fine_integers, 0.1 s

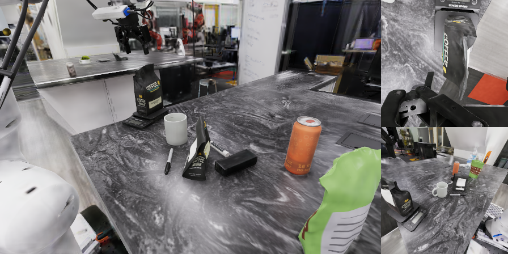R 520 352 291, 19 6 -98, -24 97 1, 89. Camera 27 -371 386, 66 60 -46, 66 -75 -3
51967,35191,29053,-3496,29231,522,8920

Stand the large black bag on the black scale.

51625,34715,28475,-3803,29430,358,8896
